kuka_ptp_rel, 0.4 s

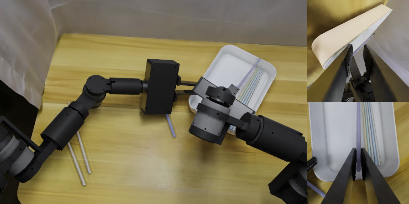R joints 153 -103 21 72 30 -112 -78, 460 -174 68, 36 -24 -90, -57 -82 -1, 7. L joints 26 97 144 22 -120 -52 138, 512 -86 64, 20 -93 -31, 70 -9 71, 18. Camera 91 14 857, 42 3 -91, 7 -100 0

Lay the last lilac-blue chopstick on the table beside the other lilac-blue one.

R: PTP_REL {A1 0.89, A2 -0.25, A3 0.67, A4 0.28, A5 0.49, A6 -1.07, A7 -0.15}
R: GRIP(3.0)
L: GRIP(17.7)
